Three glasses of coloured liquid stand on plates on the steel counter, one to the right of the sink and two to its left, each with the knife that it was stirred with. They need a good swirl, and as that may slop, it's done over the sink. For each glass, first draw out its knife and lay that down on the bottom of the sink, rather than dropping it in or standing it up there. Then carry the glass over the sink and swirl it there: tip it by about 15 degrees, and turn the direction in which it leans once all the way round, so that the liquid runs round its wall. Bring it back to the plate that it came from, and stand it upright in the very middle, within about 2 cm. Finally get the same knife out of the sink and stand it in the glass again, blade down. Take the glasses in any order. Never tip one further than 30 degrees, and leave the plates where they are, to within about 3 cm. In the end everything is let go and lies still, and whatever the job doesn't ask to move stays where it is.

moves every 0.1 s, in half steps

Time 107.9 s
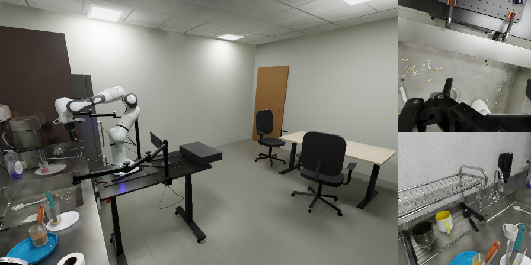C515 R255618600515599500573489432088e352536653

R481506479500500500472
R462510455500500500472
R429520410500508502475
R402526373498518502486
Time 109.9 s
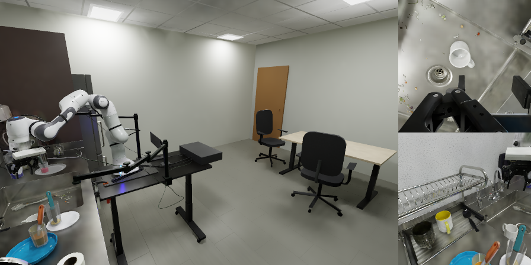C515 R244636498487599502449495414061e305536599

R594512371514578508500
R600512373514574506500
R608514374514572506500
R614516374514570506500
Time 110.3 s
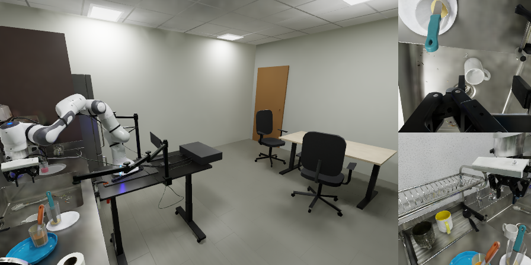C515 R264637480488598513421498439061e305545583

R622520378516568505500
R628524380516566503500
R620534392512556504500
R615542402510548502500
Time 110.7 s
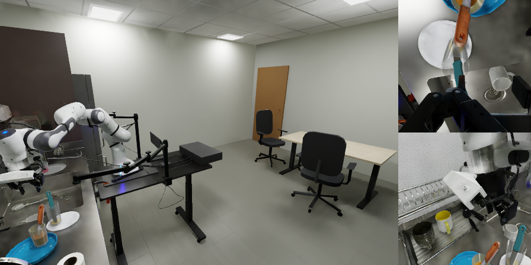C515 R285641464490597522406499465061e309560567

R578550433506534498500
R545554460504524498500
R515536481502514496500
R500514494502510496500e509528484
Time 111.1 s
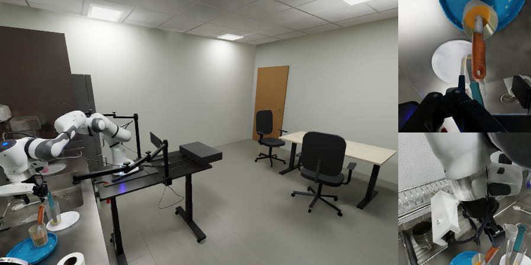C515 R292649458492596525403499475061e312572559

R500496496502506496500e510516490
R502490498
R508492498
R508496500
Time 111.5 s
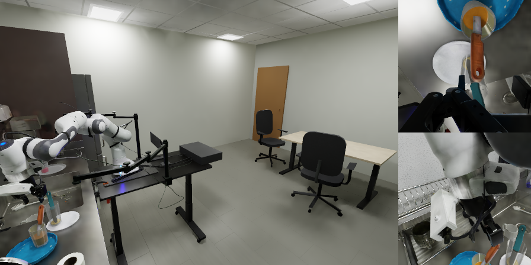C515 R292649458494597525402499478061e312573558

R504498502
hold
hold
hold
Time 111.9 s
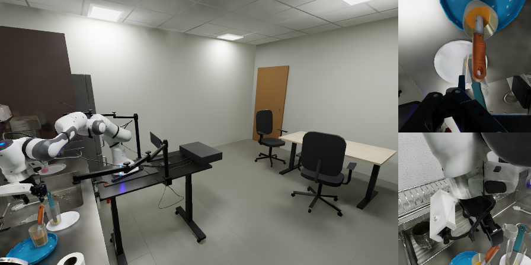C515 R292648458494596526403500477061e313574557

hold
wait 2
R504522500498504502500
R508544500498508504500
R508572506498510506500
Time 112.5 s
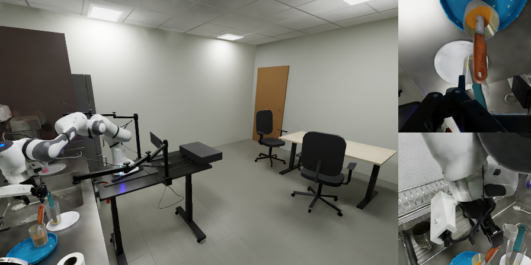C515 R293651458494596527402500478061e313574557

R504592512496512506500
R501586516496510506500e524480507
R497572518498508504500e526478507
R497548516496506504500
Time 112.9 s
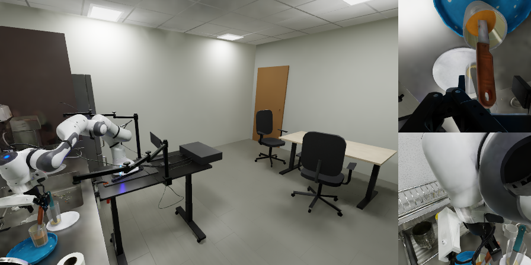C515 R293663459494596527402499482061e315575557

R498534512
R498520510496500502491
R498510510496500500491
R500502508496500500493
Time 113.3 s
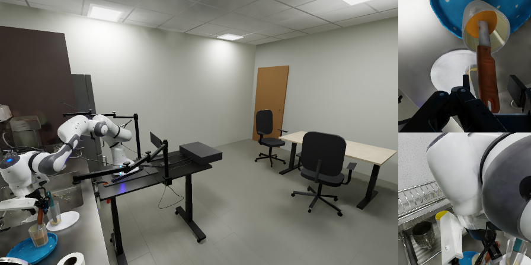C515 R293667460493596527402497483051e316575557

R500500506
R502500506
R502500506
R502500512
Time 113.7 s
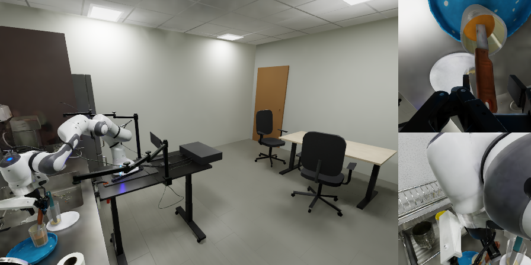C515 R293666459492597525402497482051e316574557

R503504516
R503510518
R502512514
R502510508502502500460
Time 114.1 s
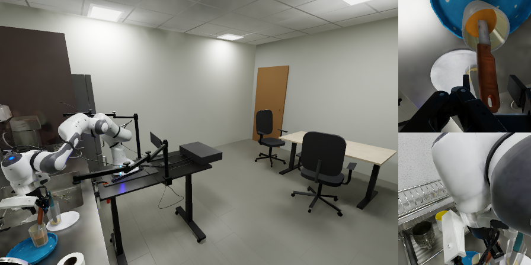C515 R293666460493597525402497482051e317571558

R500506502502502500460
R500502498500502500460
R500498496500502500463
R500498496500502500472
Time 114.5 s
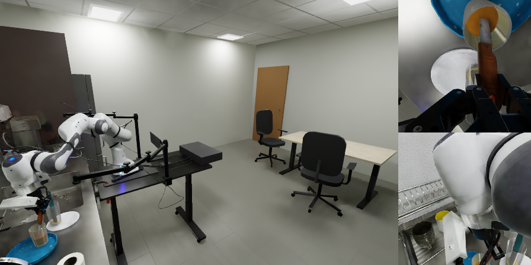C515 R293667461493596526402497482022e317571558

R500498496500502500479
R500498496500502500479
R500498496500502500479
R500498496
R500498496
R498500496
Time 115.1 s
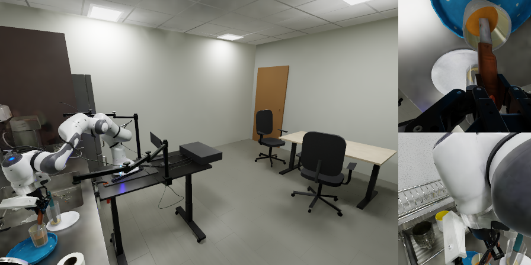C515 R293667461493596526401497483022e317571558

hold
R498482502
R498466506
R497424516e523466517
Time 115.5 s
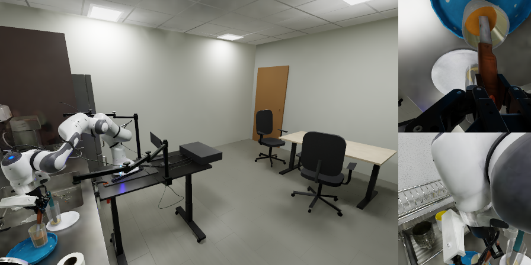C515 R293665460493597525401497483022e317571558

R497388528e527446529
R499356536
R503342542
R487382544502494498490
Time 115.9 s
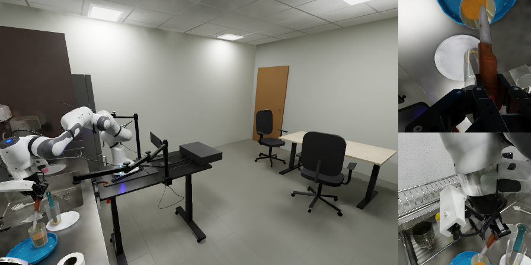C515 R292644463493597525401496485022e319564562

R469426543502494498490
R424492557500490498490
R390542572496486496490e490444546
R367572584482474493490e483418577
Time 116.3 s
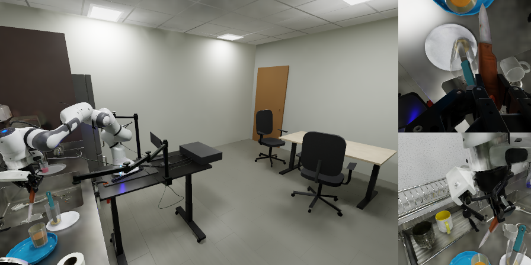C515 R284639467492597523402496483022e318559566

R363582595468464489490
R382578608455454481490
R404572619449448476490
R424566627447444470490
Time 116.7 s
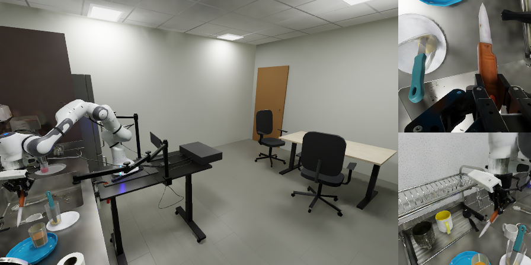C515 R257653478498600500407498463022e311548577

R442562624447444470490
R473542595459456479490
R479542587463456479490
R500528558472466487490
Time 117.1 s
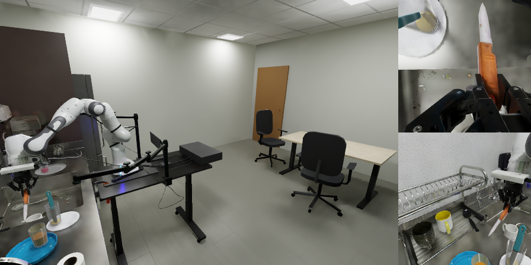C515 R247661492515597480417502445022e303543587

R490538562467460481490
R492528550476470487490
R480544571471462479490
R477560587467454469490
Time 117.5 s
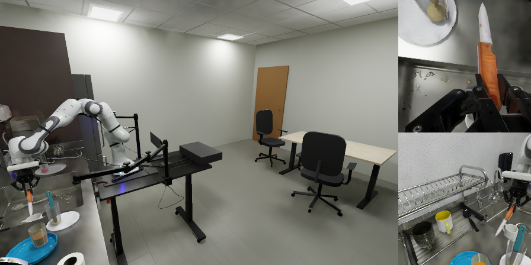C515 R244665499526592471425500434022e298543590

R476580607463446459490
R470596621462446455490
R474608623467450457490
R484618619471452459490
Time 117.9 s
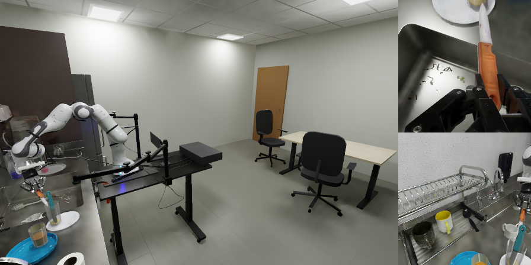C515 R239677519552578465443502418022e283550592

R504632612479466471490
R518642611487476482490
R534654607494484492490
R543656601496488496490
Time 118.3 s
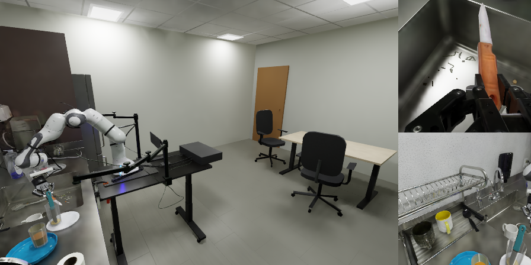C515 R239700539566567467454501411022e268565591

R545668587498492498490
R544678575
R536674553
R527664533
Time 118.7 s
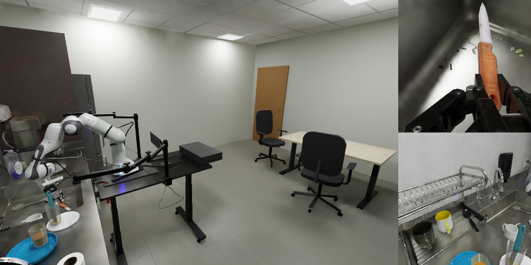C515 R245725551567567468455502411022e261578589

R512634512
R504608500
R498578494
R496556494
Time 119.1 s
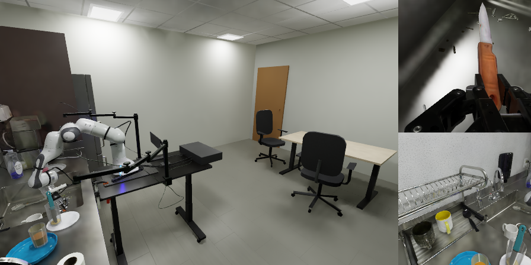C515 R246740552568566468456502410022e257590588

R496536496
R498522498
R502514500
R504510500
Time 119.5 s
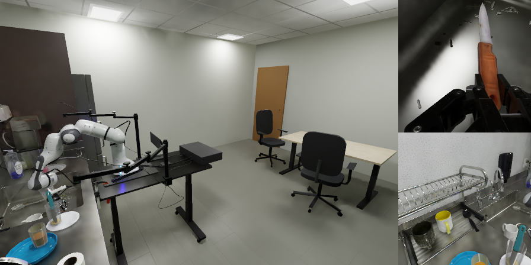C515 R245742552567567468456502410022e256593588

R506508502
R506508502
R506506504
R504504506
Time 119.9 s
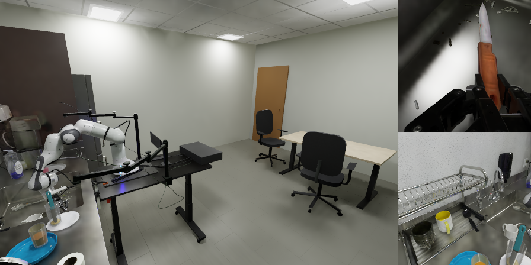C515 R246744551567567467456500410022e256594588

R502500506
R502498504
R502498504
R502498504
R502498504
R502498504
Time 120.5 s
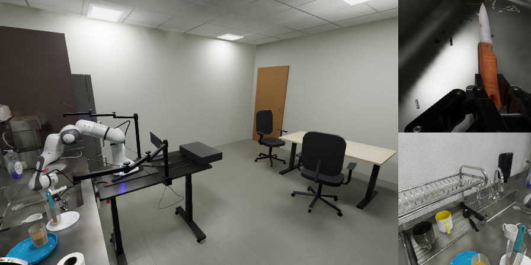C515 R246744552567567468456500410022e256594588

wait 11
R500500498
R500502498
R500504500
R500508500
R500510500
R500512500
R500514500
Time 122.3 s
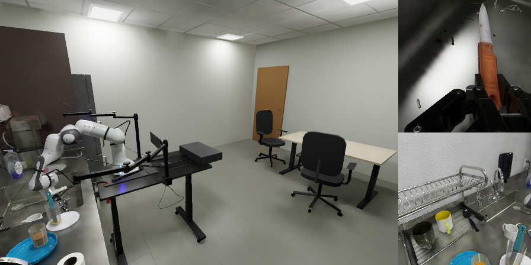C515 R246744552567567468457500410022e256594588

R500516498
R500518498
R500520498
R500522500
R498524500
R498526498
R496528498
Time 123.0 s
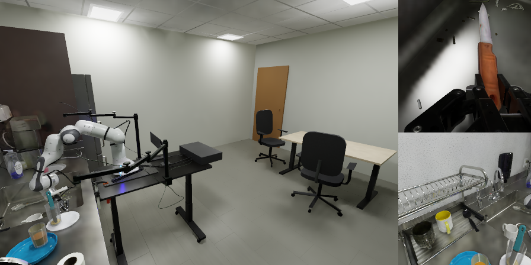C515 R247745552567567468457501410022e256595588

R496530496
R494532494
R492534494
R492538494
R492542494
R500500500
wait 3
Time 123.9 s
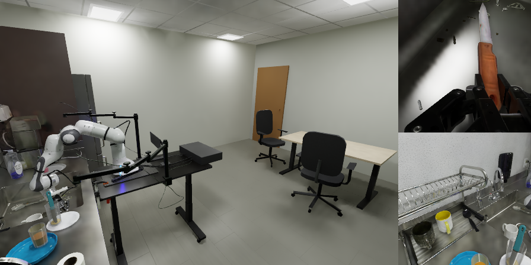C515 R247746552567567468456501410022e255595589

R500500500500500500525
R500500500500500500525
R500500500500500500524
R500500500500500500515
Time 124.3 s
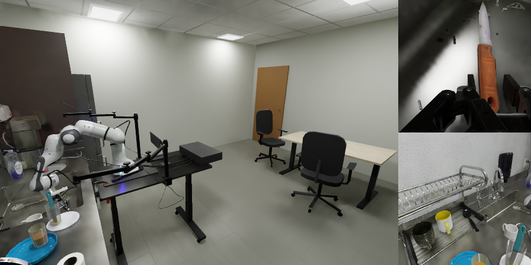C515 R247746552567567468456501410043e255595589

R500500500500500500506
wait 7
R490474504
R480448511
R466398501502502504500
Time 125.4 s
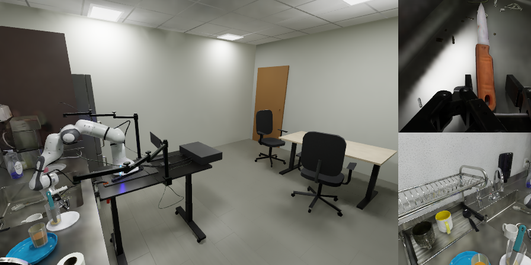C515 R245743552566568468456500410046e256592589

R460354491504506508500
R469320465508510510540
R482302443512512514540
R503302422517512515539
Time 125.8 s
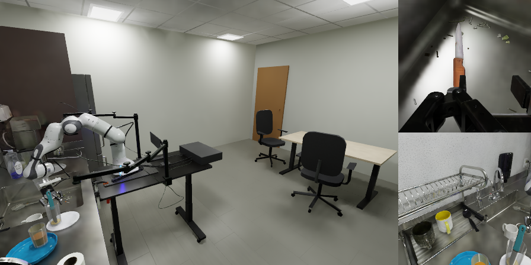C515 R237720545560572465451498413063e263574590

R515310409519514519529
R523326403521518523520
R525338401523520527511
R529348399523522527500
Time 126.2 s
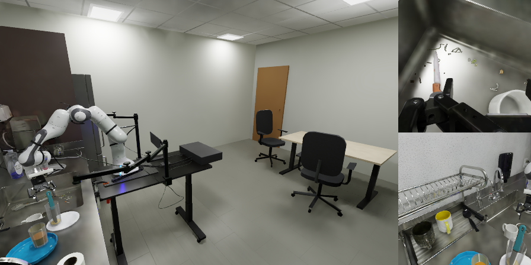C515 R240693527548581467445500417088e280554590

R531352397525522527500
R536360391525524527500
R538366385525526529500
R544376378525526529500
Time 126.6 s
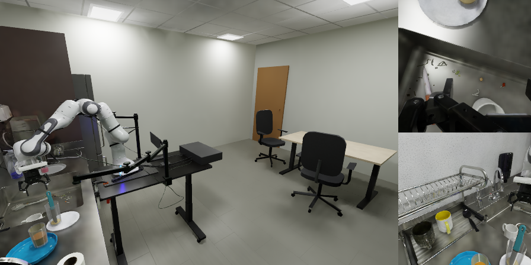C515 R247671509533591474436501423088e296543592

R550382372525526527500
R556392364525526527500
R555402356525526525500
R567420350525524525500
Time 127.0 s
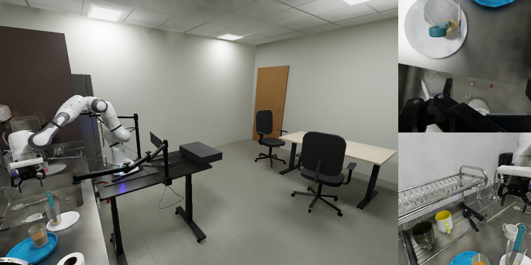C515 R259653489517597482428500431088e307540591

R577434347527524521500
R589466345527522519500
R595492343527522519500
R599538351527520517500
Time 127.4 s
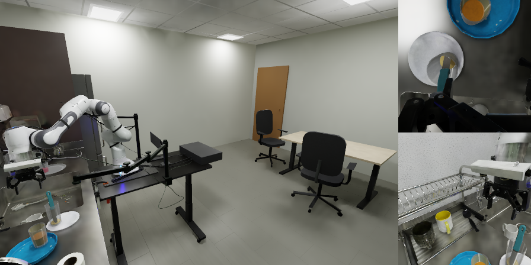C515 R277644468507599490422500438088e313545582

R601572359525518517500
R586616381520514513500
R569648402514510512500
R536646433510506508500
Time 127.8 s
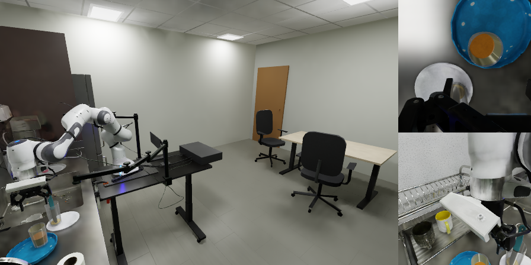C515 R294659454502600499418501442088e319558567

R508630454506504506500
R491582464502504504500
R487542470
R489512474
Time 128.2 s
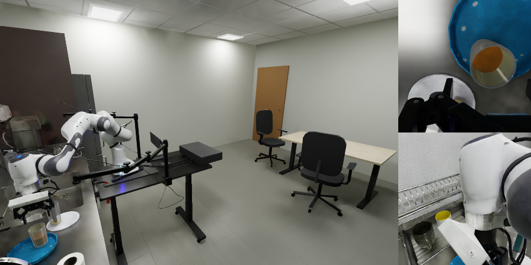C515 R295672452501600502418501443088e319566561

R491502476
R493504480
R496508486
R498512492
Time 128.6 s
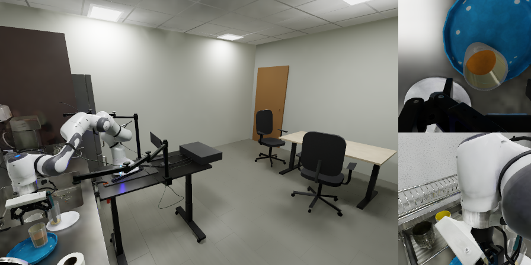C515 R294672449500600500417500444088e319567560

R500510496
R502504500
hold
R504494504
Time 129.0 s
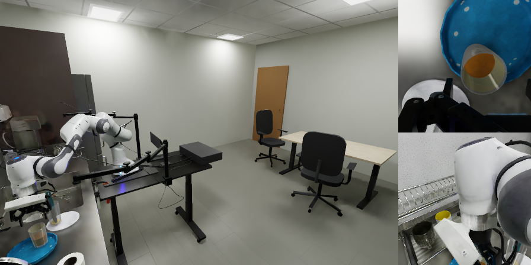C515 R294673449500600500417500444088e319569559

R502494504
R502496504
R500498504
R500498504
R500498504
R500498504
R500498504
R500498504
R500498504
R500498504
R502498504
R502498504
R502498504
R500500504
R500500504
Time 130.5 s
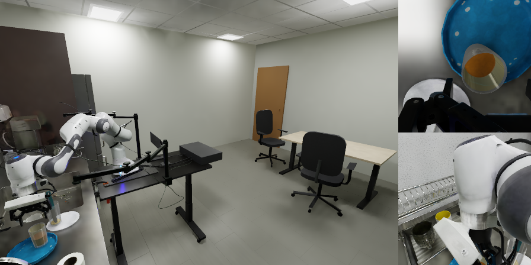C515 R294672449500600501417501444088e319569559

R500500504
hold
hold
hold
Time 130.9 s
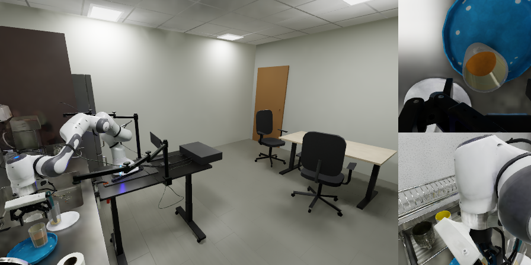C515 R294672449500600501417501444088e319568560

hold
hold
R502530496
R504560496
R502578492
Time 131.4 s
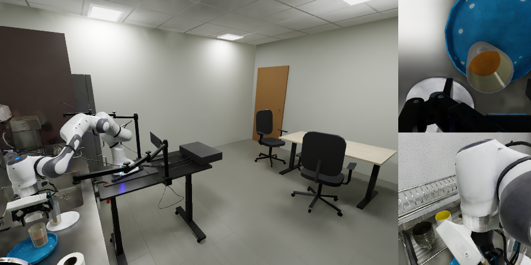C515 R295675451501600502417502444088e319569559

R498590486
R495580482
R493566480494500502500
R493542478494500500500
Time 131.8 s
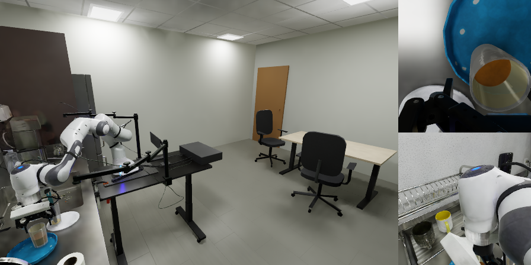C515 R295685451500600503417502444088e319573557

R495524478494500500500
R495512478494502500493
R495508478494502500493
R495510478494500500495
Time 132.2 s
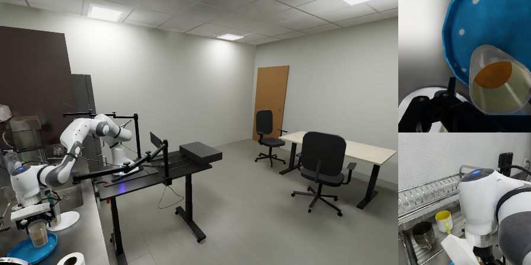C515 R295686451500600503417502444081e319574557

R495510478494500500500
R497510482
R497510484
R500506488
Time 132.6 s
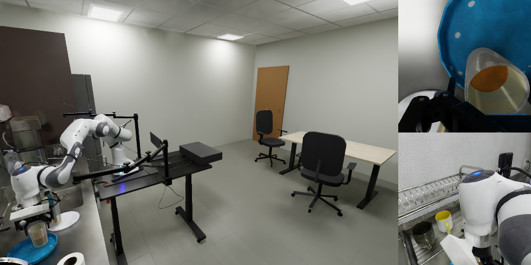C515 R295687450499600501417500444081e319574556

R502504490
R502500494
hold
R502498500500500498460
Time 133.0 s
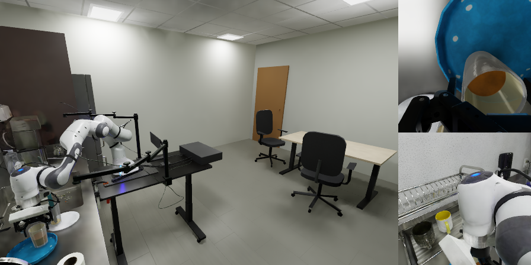C515 R295688448500600500417500444079e319576556

R500498502500500500460
R500500504500500500460
R500500504500500500460
R500500504502500500460
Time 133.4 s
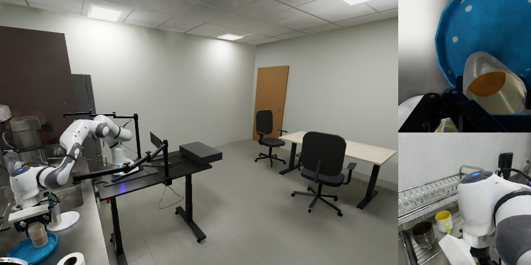C515 R295688448500600500417500444066e319576556

R500500504502500500460
R500500504500500500460
R500500504
R500500504
R500500504
R500500504
R500482504
R500466504
R498426506
R496388508
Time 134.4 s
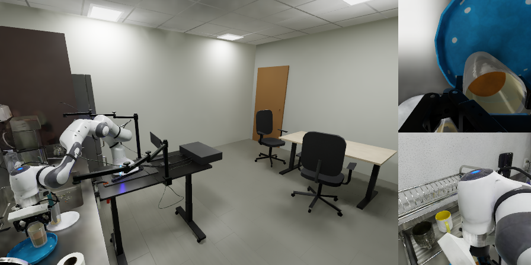C515 R295686448500600499417500444066e319575556

R471362533
R448350558
R415370595
R394396624
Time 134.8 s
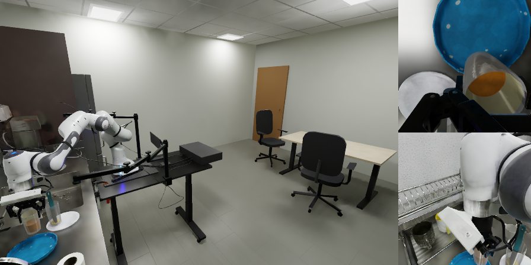C515 R286667452500600498417499445066e317564563

R385430648506498500490
R385454660506498500490
R389476662
R393488660
